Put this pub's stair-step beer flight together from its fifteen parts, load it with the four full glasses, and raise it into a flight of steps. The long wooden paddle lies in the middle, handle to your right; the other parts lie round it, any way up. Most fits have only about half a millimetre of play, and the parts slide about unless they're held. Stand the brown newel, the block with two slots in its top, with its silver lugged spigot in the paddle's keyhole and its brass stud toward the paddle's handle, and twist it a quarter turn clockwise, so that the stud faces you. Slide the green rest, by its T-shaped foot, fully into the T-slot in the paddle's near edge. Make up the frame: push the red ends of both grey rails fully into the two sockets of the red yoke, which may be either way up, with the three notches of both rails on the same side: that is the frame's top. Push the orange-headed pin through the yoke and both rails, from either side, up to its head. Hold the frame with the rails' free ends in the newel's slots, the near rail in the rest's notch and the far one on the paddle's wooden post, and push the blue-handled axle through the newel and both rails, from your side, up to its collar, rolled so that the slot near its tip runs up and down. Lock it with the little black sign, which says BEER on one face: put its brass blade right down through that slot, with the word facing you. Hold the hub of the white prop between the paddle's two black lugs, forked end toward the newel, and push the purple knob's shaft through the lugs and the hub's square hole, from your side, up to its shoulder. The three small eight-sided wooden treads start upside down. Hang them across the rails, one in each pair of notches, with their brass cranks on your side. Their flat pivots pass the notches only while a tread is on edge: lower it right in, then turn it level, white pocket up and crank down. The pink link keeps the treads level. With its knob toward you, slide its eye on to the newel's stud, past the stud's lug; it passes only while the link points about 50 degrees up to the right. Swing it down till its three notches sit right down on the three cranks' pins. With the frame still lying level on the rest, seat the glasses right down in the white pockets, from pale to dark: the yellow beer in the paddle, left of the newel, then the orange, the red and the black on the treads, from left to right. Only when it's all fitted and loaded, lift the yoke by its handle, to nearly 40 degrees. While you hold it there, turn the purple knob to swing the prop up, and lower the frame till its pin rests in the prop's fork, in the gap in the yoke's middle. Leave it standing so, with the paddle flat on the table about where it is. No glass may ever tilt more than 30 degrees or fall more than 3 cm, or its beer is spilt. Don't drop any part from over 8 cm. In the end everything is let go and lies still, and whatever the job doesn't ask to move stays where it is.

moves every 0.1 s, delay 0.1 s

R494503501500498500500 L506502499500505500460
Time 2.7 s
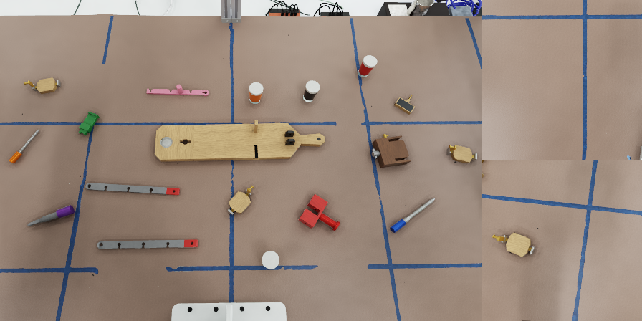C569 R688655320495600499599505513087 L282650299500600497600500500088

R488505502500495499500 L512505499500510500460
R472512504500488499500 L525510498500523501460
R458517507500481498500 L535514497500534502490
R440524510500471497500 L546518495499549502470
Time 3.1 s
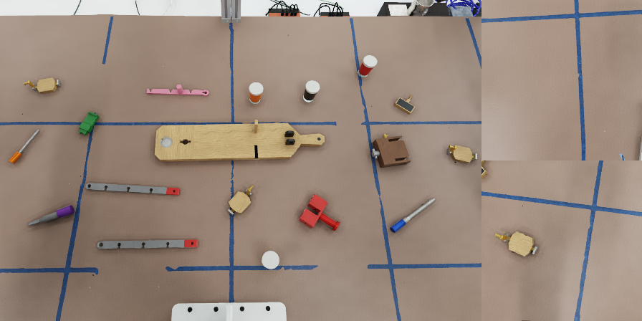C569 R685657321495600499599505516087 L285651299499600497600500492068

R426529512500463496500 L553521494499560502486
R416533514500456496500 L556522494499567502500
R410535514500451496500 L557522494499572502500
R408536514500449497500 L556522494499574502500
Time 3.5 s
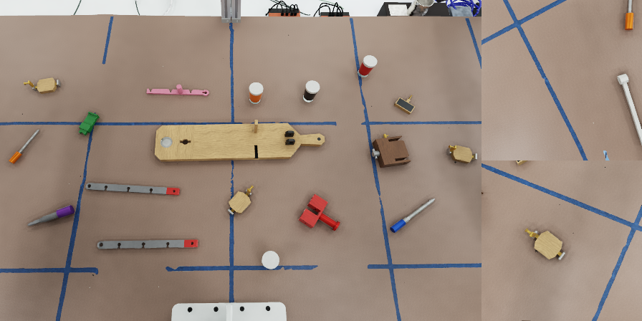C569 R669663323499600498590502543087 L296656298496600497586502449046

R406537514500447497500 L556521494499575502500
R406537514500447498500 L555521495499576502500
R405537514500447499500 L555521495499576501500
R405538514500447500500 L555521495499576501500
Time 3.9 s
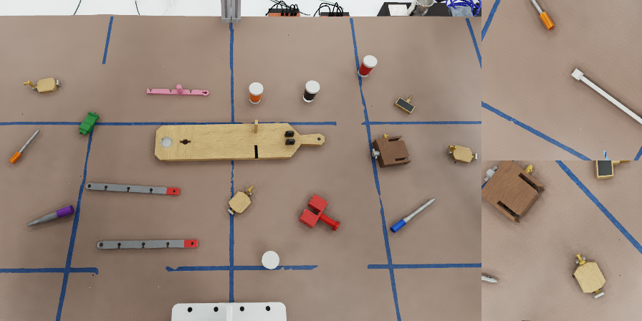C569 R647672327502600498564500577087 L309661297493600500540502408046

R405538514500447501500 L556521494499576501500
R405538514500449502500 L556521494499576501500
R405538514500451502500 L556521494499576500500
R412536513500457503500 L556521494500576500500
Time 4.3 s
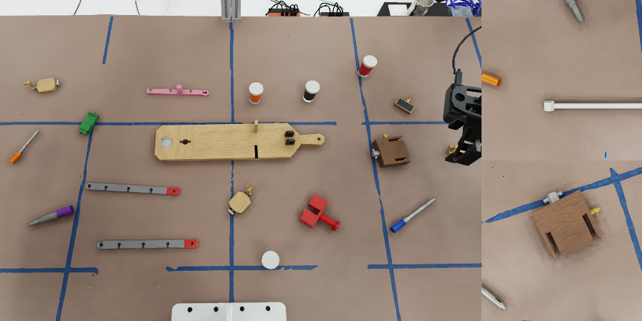C569 R625681330502600499525501597087 L322666296493600503478502403046

R418533512501463503500 L556522494500575500500
R434527510501472502500 L557522494501575499500
R447521508501480502500 L557522494502575499500
R465514505500488501500 L558522494503576499500
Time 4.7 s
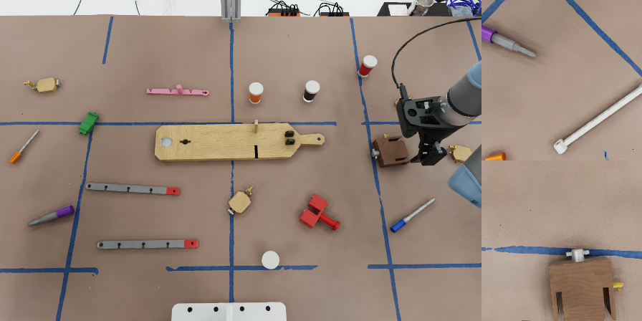C569 R605689333501600499493501600087 L336671295496600506425501434046

R478509503500493500500 L558522494504576498500
R488505502500496500500 L558522494505576498500
R494502501 L559522494506576497500
R497501500 L559522494507575497500
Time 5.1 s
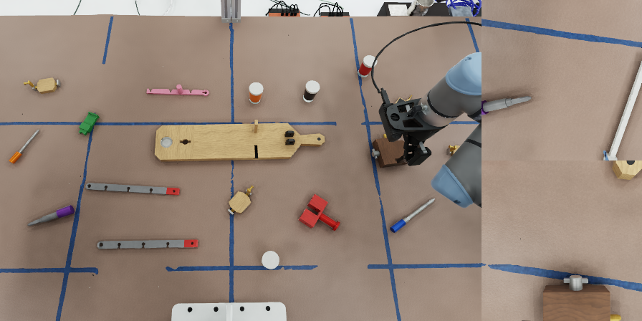C569 R599692334500600500486500599087 L350677294503600509400504492046

L559523494508575496500
L562524494509574496500
L564525493510572495500
L564525493510565495500
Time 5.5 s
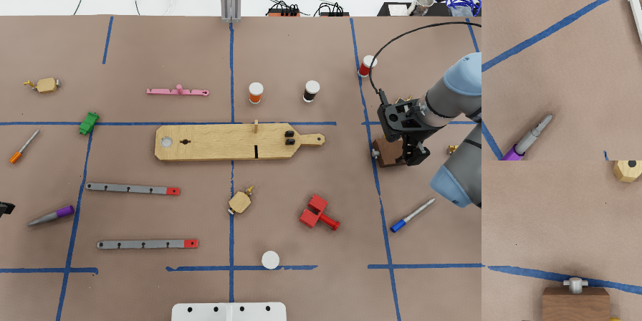C569 R598692334500600500485500599087 L364682293512599511415505552046

L563524493510558495500
L554520494508545496500
L545517495506534497500
L531512496504522498500
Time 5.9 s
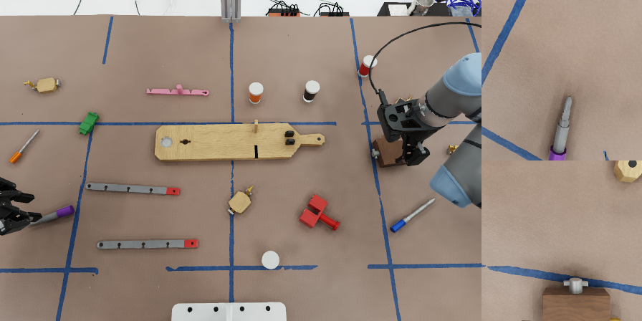C569 R598692334500600500485500599087 L379688291521597510450502587046

L520508498502513499500
L511504499501507499500
L506502499501503499500
L503501499
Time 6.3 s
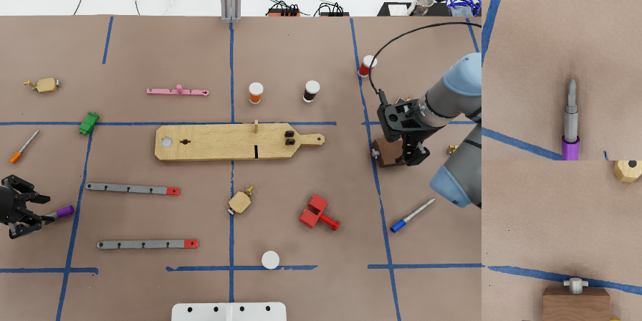C569 R598692334500600500485500599087 L384690291524597509463500593046

L502500499
hold
hold
hold
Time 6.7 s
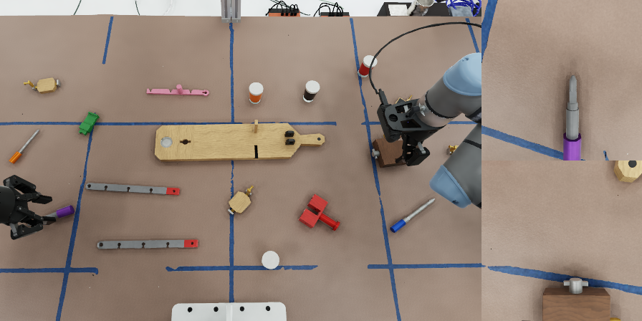C569 R598692334500600500485500599087 L385690291525596510464500593046

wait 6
R499508500 L502507502
R498515500 L503514503
R497527500 L506525505
R495538499 L509534506
R496539500 L510536506
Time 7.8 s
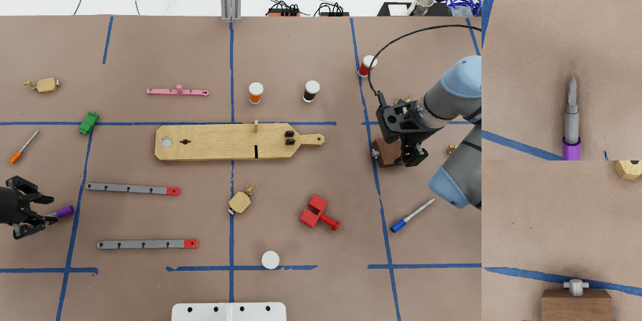C569 R598695334500600500485500599087 L385693291524597510463500593046

R497539499 L510536505
R498531499 L508528504
R498524499 L507521503
R499515500 L505514502
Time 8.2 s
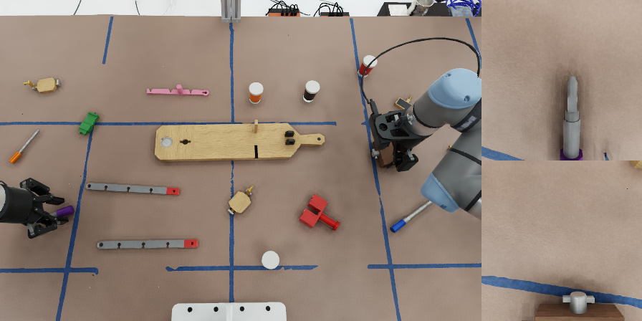C569 R597703334500600500485500599087 L387701292524597510463500593046

R499509500 L503508501
R499505500 L502505500
R499503500 L502502500
R499502500 L502501500
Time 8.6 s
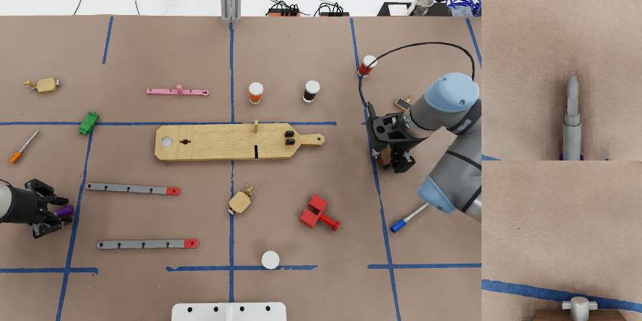C569 R597706334500600500485500599087 L388703293524597510463500593046

R499502500
hold
hold
hold
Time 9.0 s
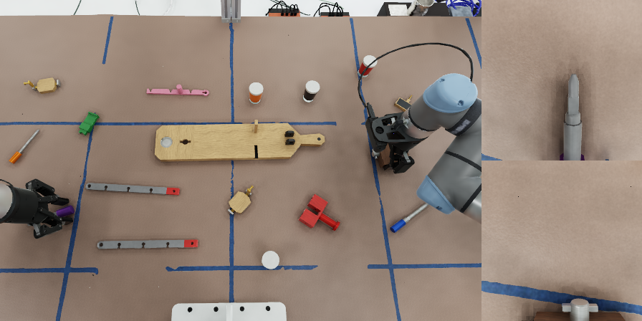C569 R597706334500600500485500599087 L388703293524596510463500593046

hold
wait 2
R500499500500500500460 L499500500500500500460
R500499500500500500460 L499500500500500500460
R500499500500500500460 L499500500500500500460
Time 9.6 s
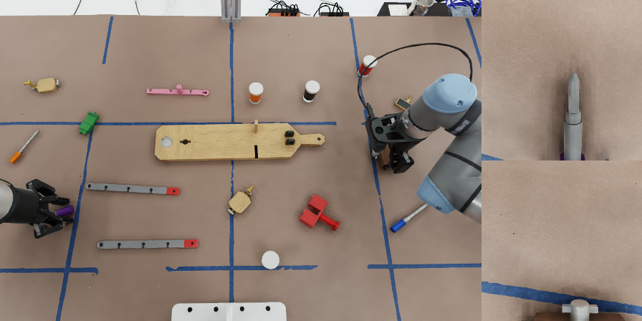C569 R597707334500600500485500599087 L388704293525596510463500593046

hold
R500500500500500500460 L499500500500500500466
R500500500500500500460 L499500500500500500478
R501500500500500500460 L499500500500500500478
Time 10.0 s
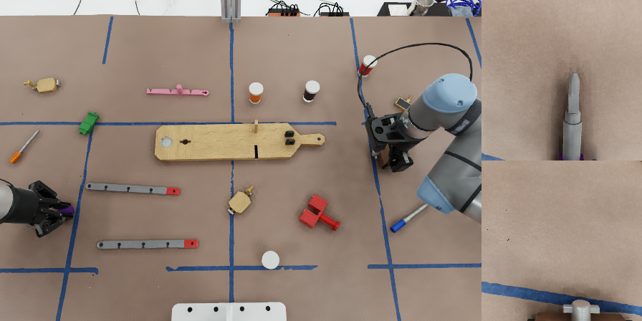C569 R597706334500600500485500599078 L388704293525596510463500593022

L499500500500500500478
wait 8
R499496499 L501497500
R498493499 L502493500
R488486497498505500490 L510489499
R478481495497510500490 L519485499
R458477491494521498490 L537485498500502500490
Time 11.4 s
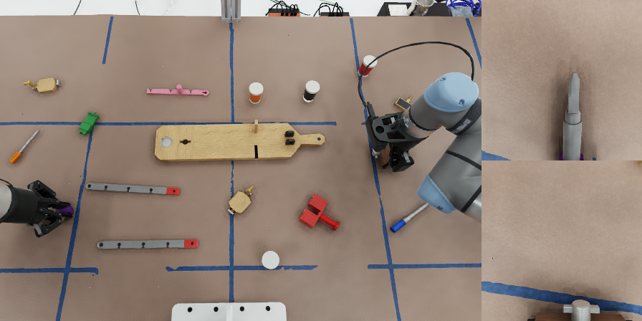C569 R596705333500600499486501599078 L389702293525596510463500593022

R439475488491531497490 L553486497500503500490
R420476484488543495490 L572490496500505500490
R407478480485553493490 L585494495500506500490
R399479478484560489490 L594497494500506500490
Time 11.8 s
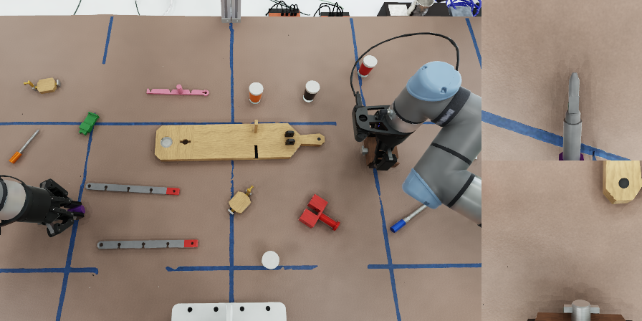C569 R584699331501600493509507599078 L400699292525597509465500594022

R394479477482565487490 L599499494500507500490
R392480476482567483490 L599500494500506500490
R391480476482568480490 L598501494500506500490
R391480475483568477490 L587504494500505500490
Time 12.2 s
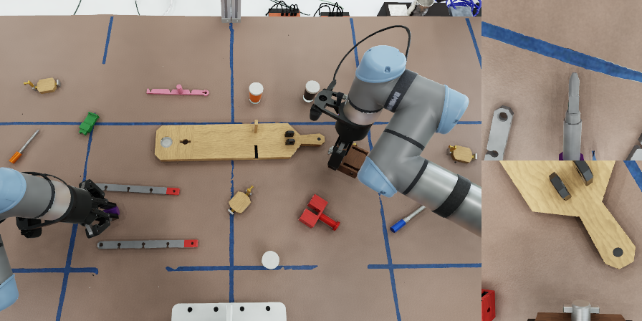C569 R559694326503597477558517579078 L422699292525597508470500595022

R390480475483568474490 L575507495500504500490
R390480475484567471490 L555510496500503500490
R390480475484567468490 L538512497
R390480475484564466490 L523511498
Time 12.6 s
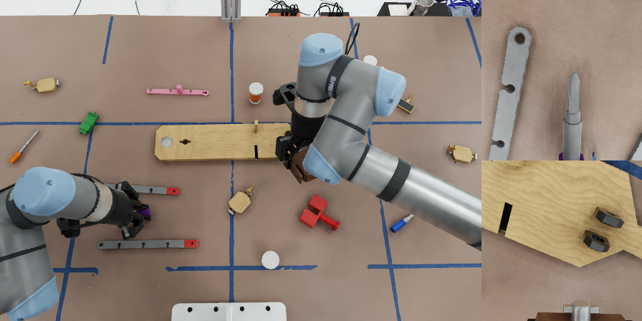C569 R534690320505592462594509533078 L440701291525597507474500596022

R390479475485561465490 L513510498
R397480477487553468490 L507507498
R404481478489545471490 L504504499
R423485482491533478490 L503502499
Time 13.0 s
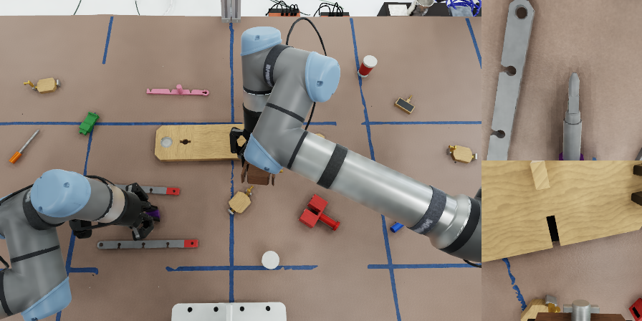C569 R508685315506585448597482483078 L444703290525597507474500597022

R439488485494523484490 L502501499
R459492489496514490490
R475495493498508494490
R486497495499504497490
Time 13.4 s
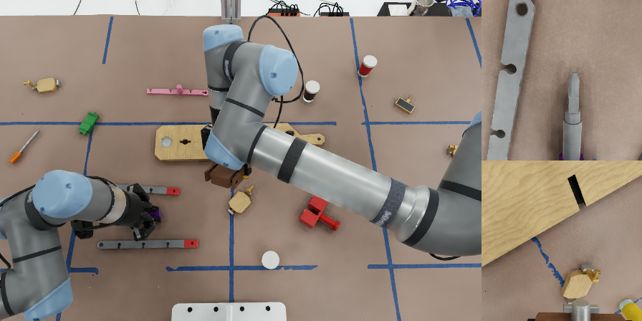C569 R492682311506581441586466462078 L445704290525597507475500597022

R492499497
R495499497
R497500498
R498500498
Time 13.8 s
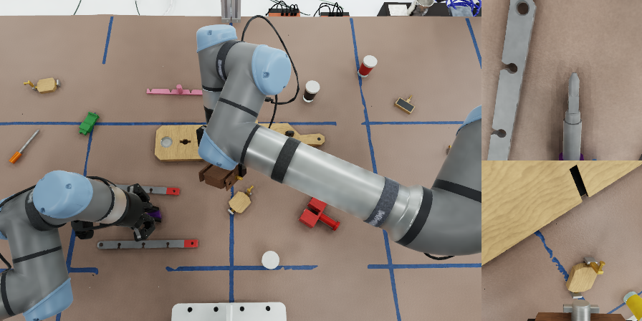C569 R490682311506581441585465461078 L445704290525597507475500597022

hold
hold
hold
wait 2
L500500500500500500524
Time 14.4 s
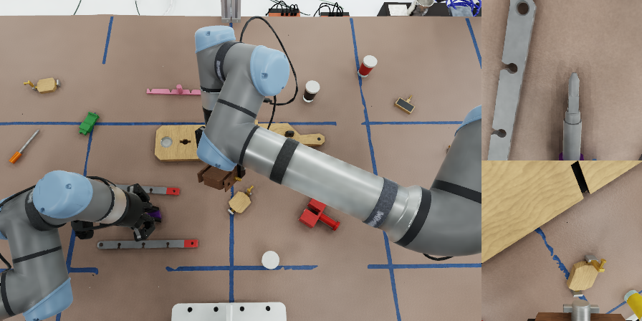C569 R490682310506580441585465461078 L445704290525597507475500597022

L500500500500500500524
L500500500500500500524
L500500500500500500524
L500500500500500500520
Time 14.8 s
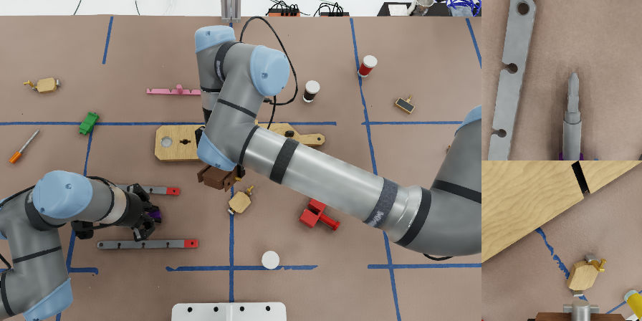C569 R490682310506580441585465461078 L445703290525597507475500597034

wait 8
L500498500
L500497500
L500491500
L500485500
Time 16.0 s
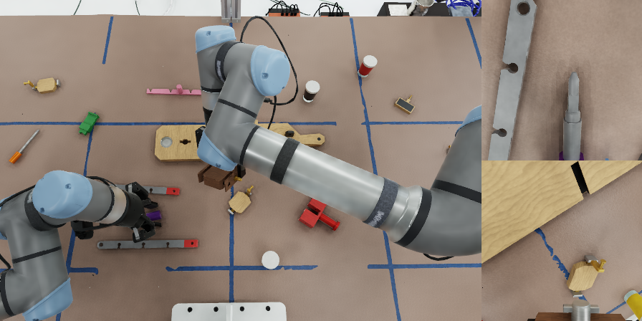C569 R490682310506580441585465461078 L445703290525597507475500597046

L501479501501501500500
L503474501502502499500
L512470504510506497500
L521467506517510495500
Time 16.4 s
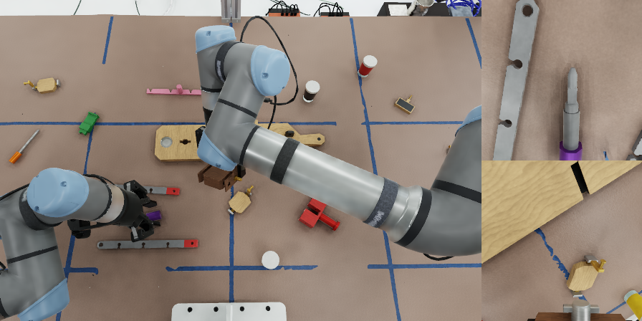C569 R490682310506580441585465461078 L445699290526596508475499597046

L536460509531517491500
L549454511542522488500
L561446513553523487500
L570439515561522486500
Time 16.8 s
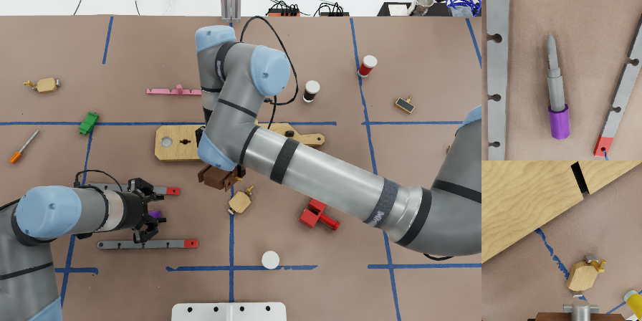C569 R490682310506580441585465461078 L453690293533591525487478597046

L570437514560516486500
L567438513557511487500
L554448510544505490500
L542458507533502493500
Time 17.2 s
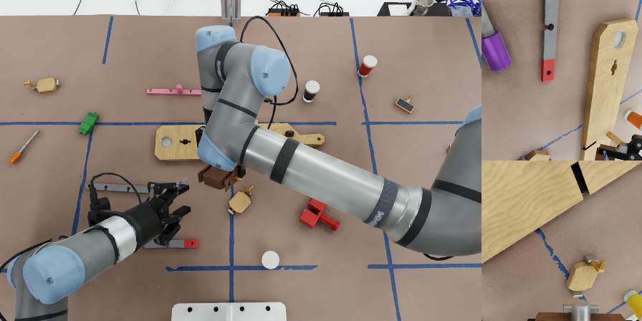C569 R490682310506580441585465461078 L470676297549565558496435576046

L527473504521500495500
L516484502512500497500
L509492501506500499500
L505496500503500499500
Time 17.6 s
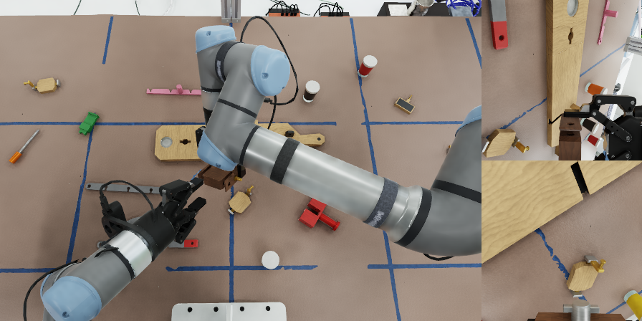C569 R490682310506580441585465461078 L478668298553549570494421561046

L502499500
hold
hold
hold
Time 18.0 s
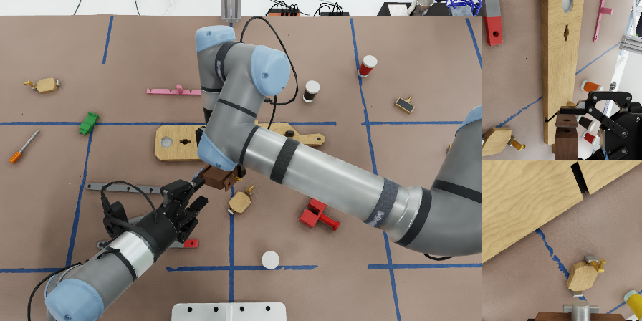C569 R490682310506580441585465461078 L479667298553547570493420559046

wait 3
L504504504
L508507509
L513513516
L517516522
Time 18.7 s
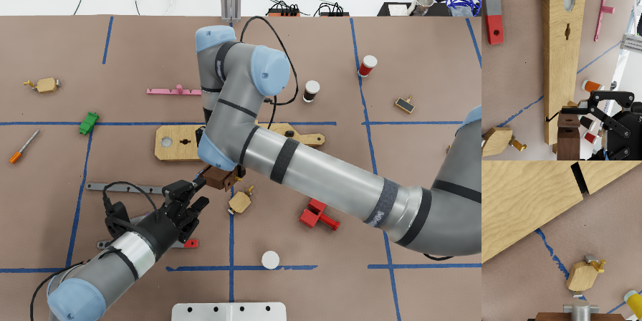C569 R490682310506580441585465461078 L479668299553547570493420559046

L518517524
L518516524
L514512519
L510509515
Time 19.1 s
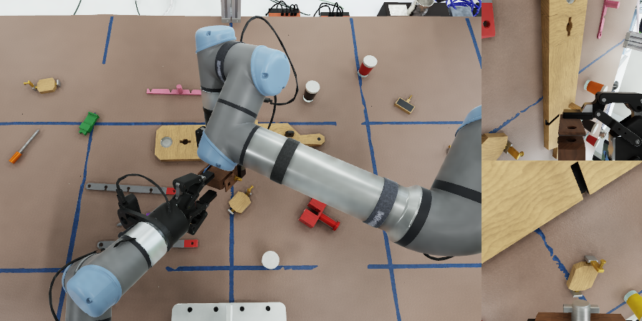C569 R490682310506580441585465461078 L484672304553547570493420559046

L506505510
L503503506
L502501504
L501500502
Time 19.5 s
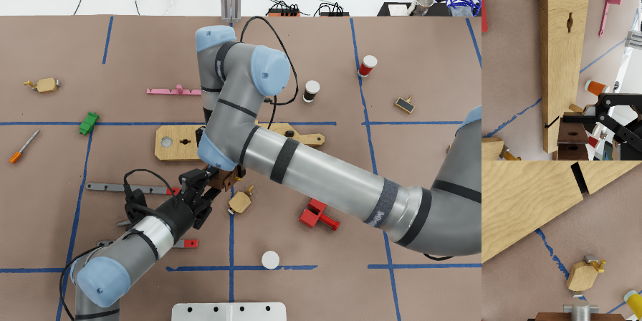C569 R490682310506580441585465461078 L485674307553547570493420559046

hold
hold
hold
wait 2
L500500500500500500460
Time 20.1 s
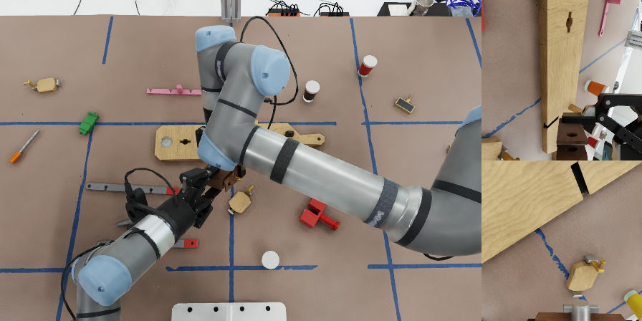C569 R490682310506580441585465461078 L486674307553547570493420559046

L500500500500500500460
L500500500500500500460
hold
L500500500500500500466
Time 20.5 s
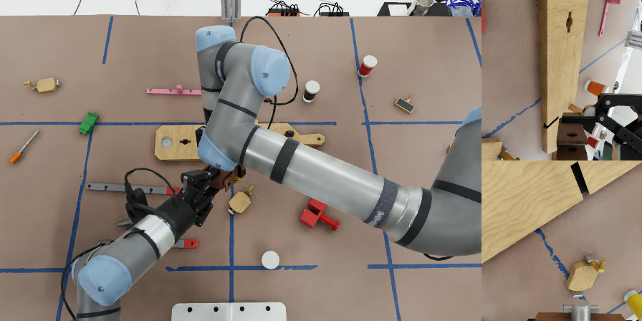C569 R490682310506580441585465461078 L486674307553547570493420559031

L500500500500500500473
L500500500500500500473
L500500500500500500473
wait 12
R500500500500500500514
